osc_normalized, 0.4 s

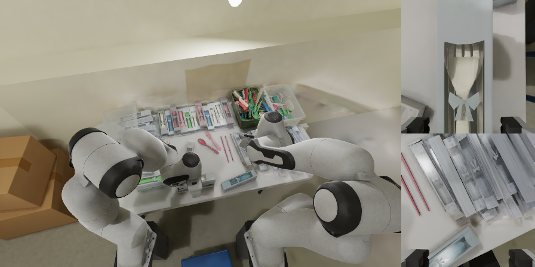R 347 -294 197, -1 -1 -100, -26 -97 1, 69. L 252 34 82, 8 1 -100, -98 -19 -9, 62. Camera -164 -18 1148, 55 1 -84, -1 -100 -2

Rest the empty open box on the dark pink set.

[0.000, 0.000, 0.000, 0.000, 0.000, 0.000, -0.79, 0.014, -0.003, 0.237, -0.006, 0.003, 0.032, -0.60]
